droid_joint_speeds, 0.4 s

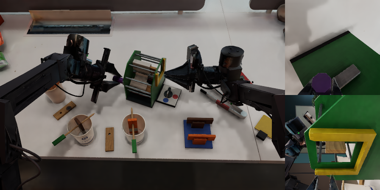R joints 11 131 86 35 -75 78, 481 -34 136, 5 100 -5, 1 -5 -100, 12. L joints -9 121 95 -30 30 -79, 504 129 84, 37 -58 -72, 74 -28 61, 18. Camera 8 8 711, 57 5 -82, 4 -100 -4

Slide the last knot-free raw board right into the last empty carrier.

[0.26, -0.73, -0.17, -1.05, 0.78, -0.80, 0.75, 0.00, 0.00, 0.00, 0.00, 0.00, 0.00, 0.94]
